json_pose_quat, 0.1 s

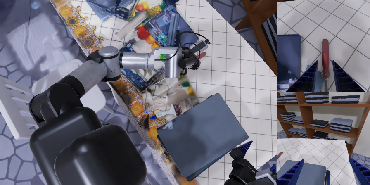R 498 -289 307, 95 17 -26, 18 -98 -1, 103. L 634 170 54, 71 1 -70, 2 -100 0, 36. Camera 170 -7 1012, 11 18 -98, 85 -53 0
{"right": {"position": [0.498, -0.289, 0.307], "rotation": [0.058, -0.790, -0.068, -0.606], "gripper": 0.103}, "left": {"position": [0.634, 0.170, 0.054], "rotation": [0.003, -0.922, -0.011, -0.388], "gripper": 0.036}}

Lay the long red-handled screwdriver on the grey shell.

{"left": {"position": [0.637, 0.169, 0.051], "rotation": [0.002, -0.922, -0.012, -0.387], "gripper": 0.037}}
